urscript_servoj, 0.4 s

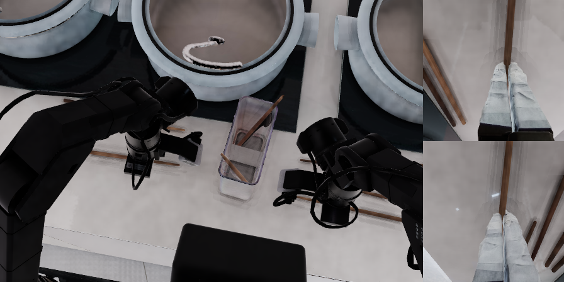R joints 35 113 -75 50 -9 -53, 261 -173 31, -2 -10 -99, 100 -2 -2, 5. L joints -31 114 -76 50 7 58, 279 192 30, -2 11 -99, -100 -2 2, 5. Camera 58 16 884, 31 6 -95, 19 -98 0
servoj([0.6160, 1.9691, -1.3073, 0.8729, -0.1495, -0.9289]) # right
rq_move(243) # right
servoj([-0.5325, 1.9921, -1.3286, 0.8699, 0.1286, 1.0207]) # left
rq_move(243) # left

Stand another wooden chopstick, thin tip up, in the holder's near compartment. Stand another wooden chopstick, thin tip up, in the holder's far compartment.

servoj([0.6158, 1.7947, -1.4538, 0.9650, 0.0331, -0.8825]) # right
rq_move(255) # right
servoj([-0.4842, 1.8859, -1.5710, 1.0294, -0.1011, 1.0206]) # left
rq_move(255) # left
